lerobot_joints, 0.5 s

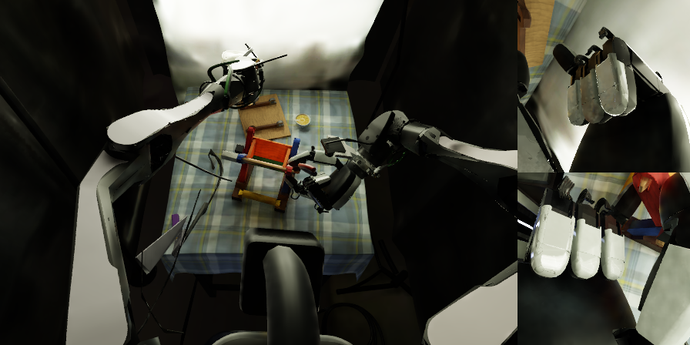R joints -27 -71 84 59 -81 53, 366 -39 116, 50 77 -40, 79 -21 58, 19, tips 45 94 66, 46 49 71, 24 75 6, 38 73 -9, 50 73 -26. L joints 15 -102 115 63 39 -15, 639 71 65, 12 -48 -87, 97 24 0, 27, tips 38 -99 72, 39 -45 74, 23 -73 11, 38 -73 -4, 48 -73 -18. Camera -12 25 755, 50 1 -86, 3 -100 1
{"right_j1.pos": -26.6, "right_j2.pos": -71.4, "right_j3.pos": 84.2, "right_j4.pos": 59.5, "right_j5.pos": -80.8, "right_j6.pos": 53.3, "right_grip.pos": 19, "right_thumb_x.pos": 44.7, "right_thumb_y.pos": 94.5, "right_thumb_z.pos": 66.2, "right_index_x.pos": 45.7, "right_index_y.pos": 49.4, "right_index_z.pos": 71.4, "right_middle_x.pos": 23.9, "right_middle_y.pos": 75.5, "right_middle_z.pos": 5.6, "right_ring_x.pos": 38.2, "right_ring_y.pos": 72.9, "right_ring_z.pos": -8.8, "right_little_x.pos": 49.7, "right_little_y.pos": 72.7, "right_little_z.pos": -26.0, "left_j1.pos": 14.6, "left_j2.pos": -102.2, "left_j3.pos": 114.5, "left_j4.pos": 63.1, "left_j5.pos": 39.3, "left_j6.pos": -14.8, "left_grip.pos": 28, "left_thumb_x.pos": 38.0, "left_thumb_y.pos": -98.7, "left_thumb_z.pos": 72.0, "left_index_x.pos": 38.9, "left_index_y.pos": -45.1, "left_index_z.pos": 74.1, "left_middle_x.pos": 22.9, "left_middle_y.pos": -72.7, "left_middle_z.pos": 11.3, "left_ring_x.pos": 38.2, "left_ring_y.pos": -72.6, "left_ring_z.pos": -3.5, "left_little_x.pos": 47.6, "left_little_y.pos": -73.1, "left_little_z.pos": -18.3}

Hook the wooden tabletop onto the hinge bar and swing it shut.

{"right_j1.pos": -26.6, "right_j2.pos": -71.4, "right_j3.pos": 84.2, "right_j4.pos": 59.5, "right_j5.pos": -80.8, "right_j6.pos": 53.3, "right_grip.pos": 0, "right_thumb_x.pos": 44.7, "right_thumb_y.pos": 94.5, "right_thumb_z.pos": 66.1, "right_index_x.pos": 45.7, "right_index_y.pos": 49.4, "right_index_z.pos": 71.5, "right_middle_x.pos": 23.9, "right_middle_y.pos": 75.5, "right_middle_z.pos": 5.6, "right_ring_x.pos": 38.2, "right_ring_y.pos": 72.9, "right_ring_z.pos": -8.8, "right_little_x.pos": 49.6, "right_little_y.pos": 72.7, "right_little_z.pos": -26.0, "left_j1.pos": 16.7, "left_j2.pos": -104.7, "left_j3.pos": 118.7, "left_j4.pos": 64.2, "left_j5.pos": 37.8, "left_j6.pos": -17.7, "left_grip.pos": 35, "left_thumb_x.pos": 38.1, "left_thumb_y.pos": -98.1, "left_thumb_z.pos": 71.8, "left_index_x.pos": 38.9, "left_index_y.pos": -45.7, "left_index_z.pos": 73.9, "left_middle_x.pos": 23.0, "left_middle_y.pos": -72.7, "left_middle_z.pos": 11.3, "left_ring_x.pos": 38.2, "left_ring_y.pos": -72.6, "left_ring_z.pos": -3.5, "left_little_x.pos": 47.6, "left_little_y.pos": -73.1, "left_little_z.pos": -18.3}
